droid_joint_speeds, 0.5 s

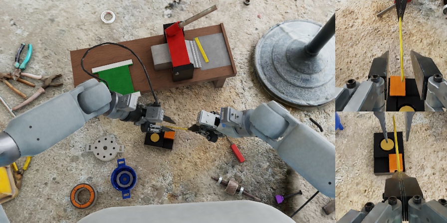R joints -51 43 -16 95 9 -19 -41, 360 -78 156, 15 63 -76, 98 -22 1, 1. L joints 17 -53 56 -74 -25 -4 45, 373 -23 154, -14 -73 -67, -98 19 -1, 24. Camera 104 7 1197, 29 -2 -96, -5 -100 0

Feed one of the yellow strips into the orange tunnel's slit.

[-0.02, 0.02, -0.02, -0.13, -0.02, 0.12, 0.02, 1.00, 0.03, 0.04, 0.01, 0.20, 0.01, -0.25, 0.10, 0.11]
